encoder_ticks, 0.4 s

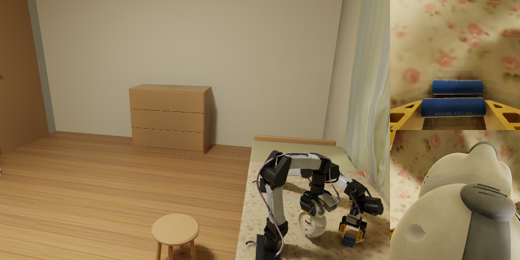R joints 37 79 69 -78 0 82, 184 -169 162, 2 4 -100, -71 -70 -4, 88. L joints -42 159 144 -57 45 63, 354 -165 30, -30 -68 -67, -92 39 2, 49. Camera -82 -1403 900, -23 93 -30, 97 24 0
2467,2946,2832,1164,2043,2987,88,1568,3856,3691,1404,2564,2759,49

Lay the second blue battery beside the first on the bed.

2467,2945,2832,1164,2043,2987,77,1568,3857,3657,1428,2565,2758,44
